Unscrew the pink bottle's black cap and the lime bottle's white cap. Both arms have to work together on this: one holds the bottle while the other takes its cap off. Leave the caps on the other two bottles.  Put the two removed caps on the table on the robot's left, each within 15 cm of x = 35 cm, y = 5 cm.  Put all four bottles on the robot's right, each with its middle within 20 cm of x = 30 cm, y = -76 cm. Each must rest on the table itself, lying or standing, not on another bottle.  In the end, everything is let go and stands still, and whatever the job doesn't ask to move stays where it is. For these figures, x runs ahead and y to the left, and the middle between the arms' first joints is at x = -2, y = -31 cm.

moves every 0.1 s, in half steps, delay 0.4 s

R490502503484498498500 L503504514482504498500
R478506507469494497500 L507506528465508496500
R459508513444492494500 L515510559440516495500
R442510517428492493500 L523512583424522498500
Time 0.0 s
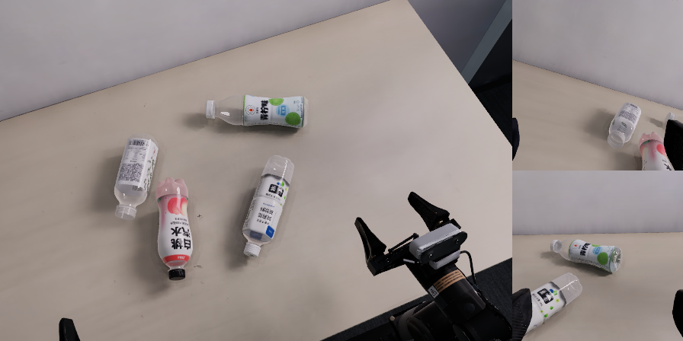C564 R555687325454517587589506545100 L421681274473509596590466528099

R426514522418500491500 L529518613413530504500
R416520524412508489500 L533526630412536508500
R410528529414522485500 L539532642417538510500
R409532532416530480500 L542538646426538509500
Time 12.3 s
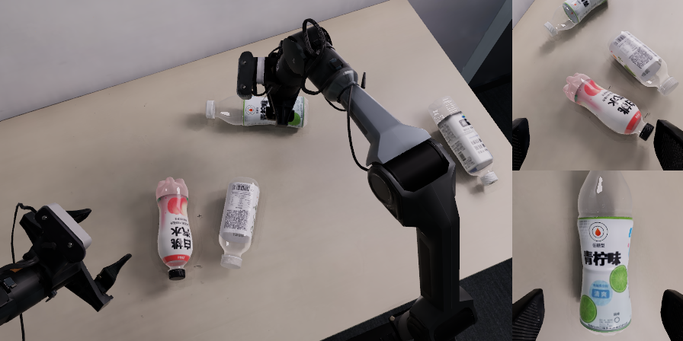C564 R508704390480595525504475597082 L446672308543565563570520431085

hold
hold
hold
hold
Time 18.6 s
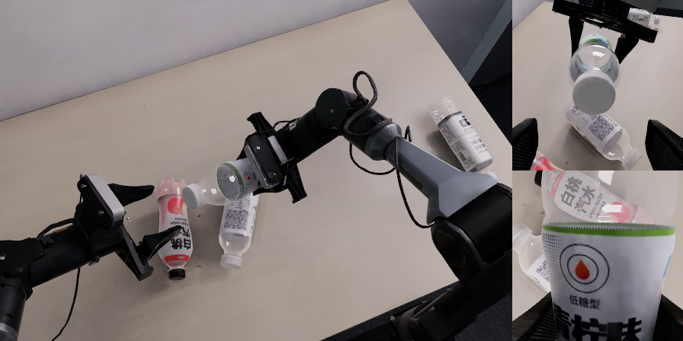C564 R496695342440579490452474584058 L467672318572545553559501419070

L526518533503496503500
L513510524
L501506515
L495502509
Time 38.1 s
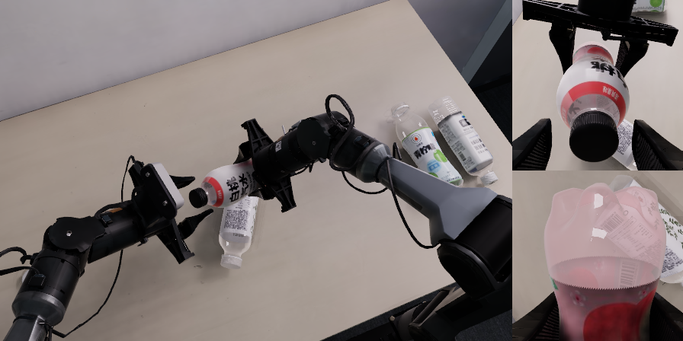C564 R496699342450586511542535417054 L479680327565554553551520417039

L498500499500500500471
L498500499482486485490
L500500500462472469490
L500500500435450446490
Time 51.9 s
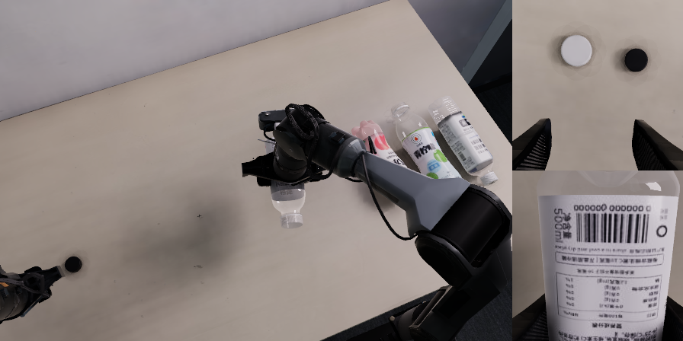C564 R518707348496599512599503513062 L403707294488596526587497550054

R563578525498480499490
R526600516499488502490
R502600507
R494592504
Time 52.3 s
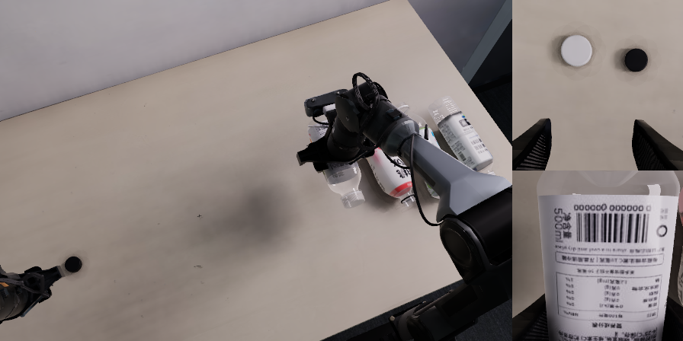C564 R544710357498600508594499534062 L403707294488596526587497550054

R493566506
R493548506
R493524506
R493510506
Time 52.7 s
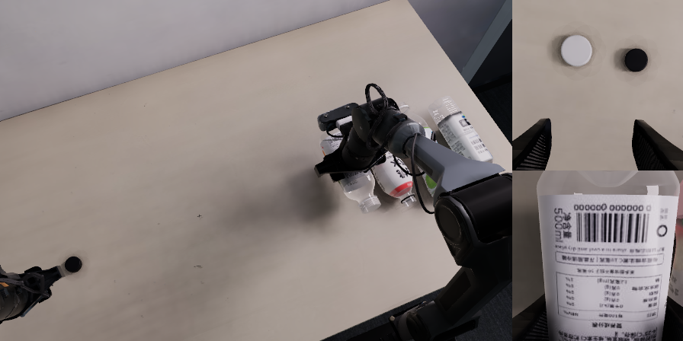C564 R548724358498600507592499539062 L403707294488596526587497550054

R494504504
R495502502
R495500502
R493500502
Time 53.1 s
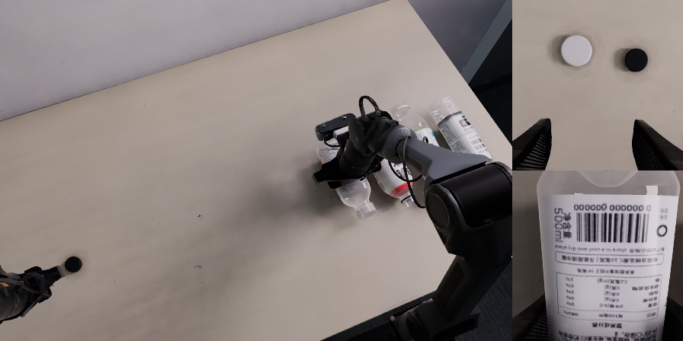C564 R548732358497600508592499539062 L403707294488596526587497550054

R495500502
R497500503
hold
hold
hold
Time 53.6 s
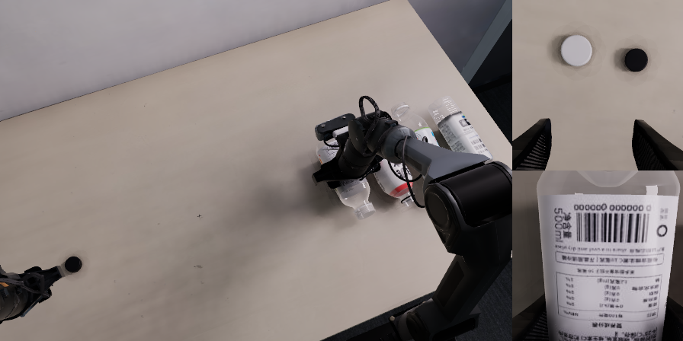C564 R548732358497600508592500539062 L403707294488596526587497550054

R499498502500500500524
R499498502500500500524
R499498502500500500519
hold
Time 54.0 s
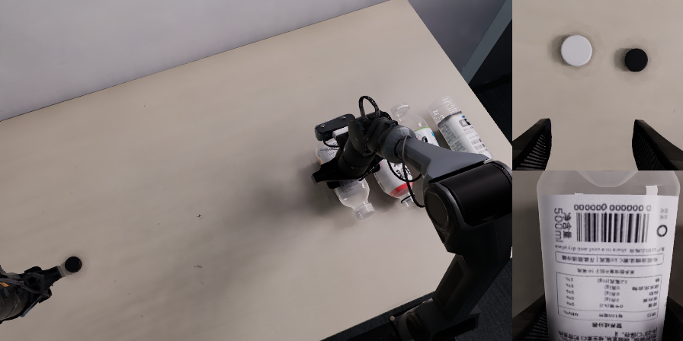C564 R547732358497600507592500539062 L403707294488596526587497550054

hold
hold
hold
R501472498
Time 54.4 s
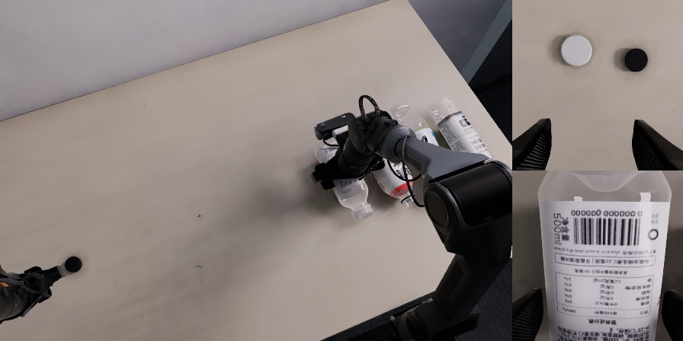C564 R547732359496600508592500539084 L403707294488596526587497550054

R501442498
R507396494502500501500
R512364490506500502500
R536352477515502506500
R556352463523502506500
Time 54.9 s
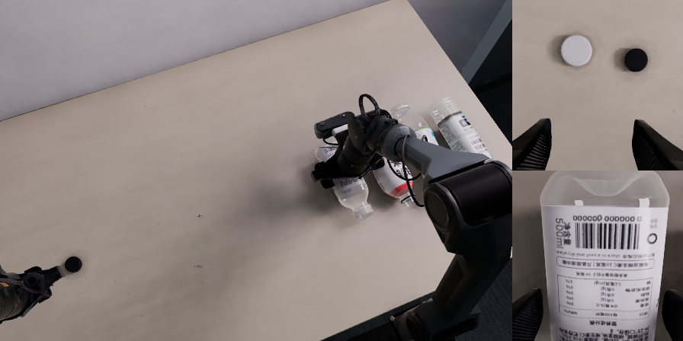C564 R547729359496600508592500538084 L403707294488596526587497550054

R583370450538504508500
R599388439548506507500
R605408436556510504500
R599416445562514500500
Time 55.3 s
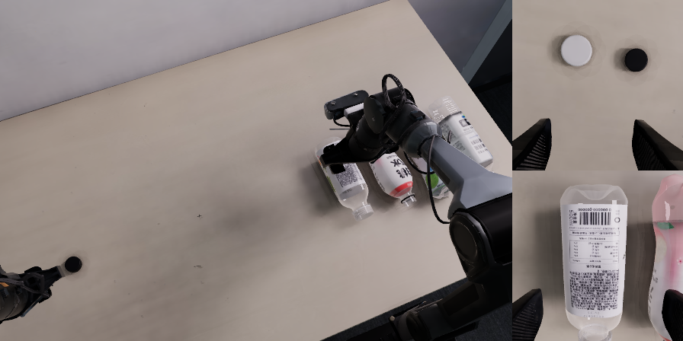C564 R550709359494599514593500538084 L403707294488596526587497550054

R574436461555514497500
R555452473542512496500
R530474488525506496500
R515488495511502498500
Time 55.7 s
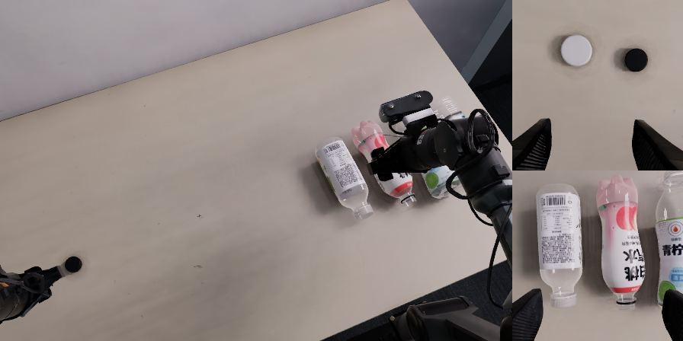C564 R569687348492589545595493531084 L403707294488596526587497550054

R503496499
hold
hold
hold
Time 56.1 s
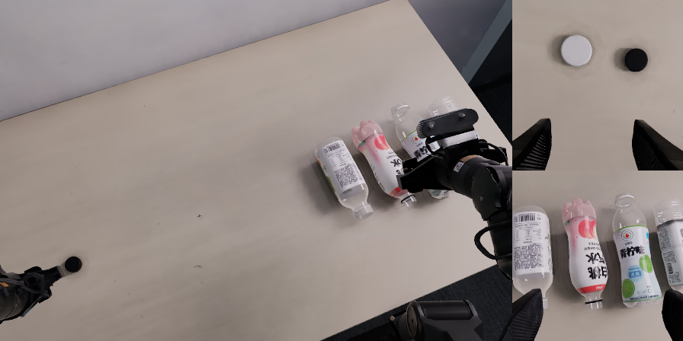C564 R575681345496580559596486524084 L403707294488596526587497550054

hold
hold
hold
hold
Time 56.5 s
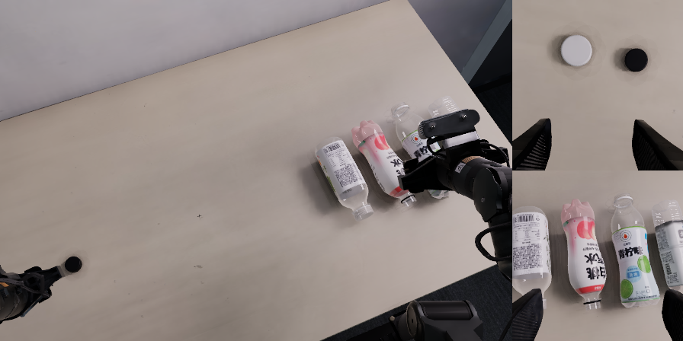C564 R576681345497580560596486524084 L403707294488596526587497550054

hold
hold
hold
hold
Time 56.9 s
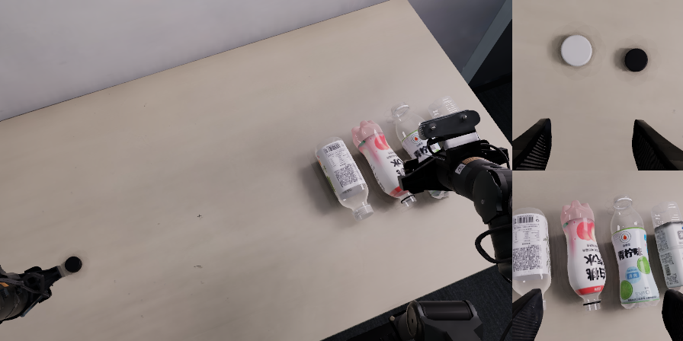C564 R576681345497579561596486524084 L403707294488596526587497550054

hold
hold
hold
hold
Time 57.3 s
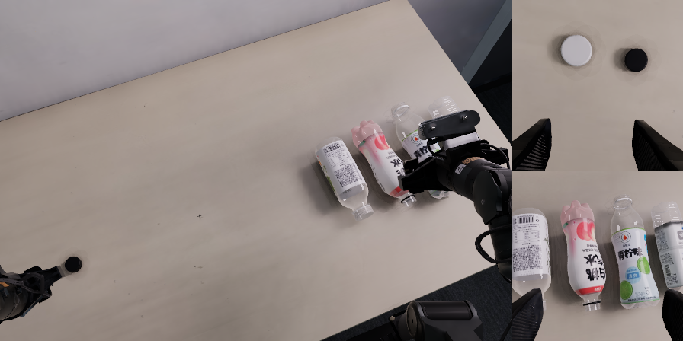C564 R576681345497579561596486524084 L403707294488596526587497550054

done
